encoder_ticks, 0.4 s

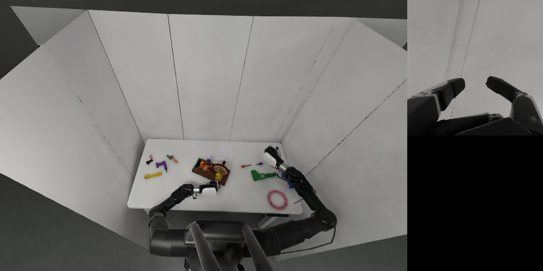R joints -32 -76 44 1 -110 2 -19, 549 -414 303, 89 -45 3, 44 86 -27, 25, tips -8 126 176, -6 174 177, -9 119 109, -35 125 113, -59 129 105. L joints -24 22 -54 15 135 3 45, 425 -51 44, 86 -45 -25, -47 -88 -1, 20, tips 7 129 179, 7 172 178, 12 121 112, 39 124 115, 64 129 106. Camera -107 55 1200, 64 -1 -77, 1 -100 1
1680,1186,2546,2061,797,2068,1828,25,-8,126,176,-6,174,177,-9,119,109,-35,125,113,-59,129,105,1777,2299,1431,2218,3584,2085,2555,20,7,129,179,7,172,178,12,121,112,39,124,115,64,129,106

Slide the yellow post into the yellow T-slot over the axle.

1680,1186,2546,2061,797,2068,1828,29,-8,126,176,-6,173,177,-9,119,108,-35,125,113,-59,129,105,1774,2296,1431,2226,3583,2086,2558,0,7,129,179,7,172,178,12,121,112,39,124,115,64,129,106
